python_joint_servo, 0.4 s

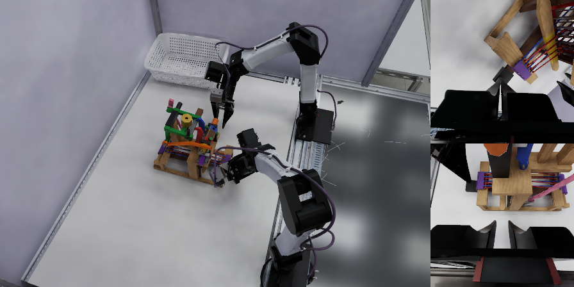R joints 10 101 67 -39 -58 -69, 330 -118 104, 2 87 -49, 100 -2 0, 25. L joints -55 89 53 -31 -20 -99, 223 35 62, 49 -10 -87, 64 -63 43, 0. Camera 126 621 1074, 16 -55 -82, -96 -28 -1
right.servo_j([0.167, 1.768, 1.173, -0.675, -1.018, -1.211])
right.gripper.move(0.025)
left.servo_j([-0.953, 1.559, 0.925, -0.548, -0.353, -1.726])
left.gripper.move(0.000)

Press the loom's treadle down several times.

right.gripper.move(0.024)
left.servo_j([-0.953, 1.518, 0.933, -0.488, -0.352, -1.726])
